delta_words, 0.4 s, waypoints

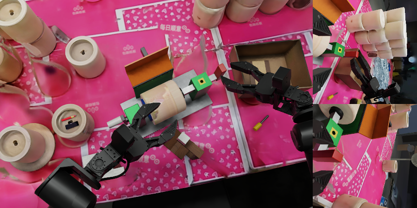R 248 832 324, -70 47 55, 62 0 79, 55. L 28 738 156, 65 39 65, 70 2 -72, 65. Camera 1021, 0 97 25, 100 0 0

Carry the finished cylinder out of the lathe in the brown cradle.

R right 0 tipaway 0 close 1 L right 38 down 68 near 92 tipaway 3 ccw 6 tipright 5 close 1
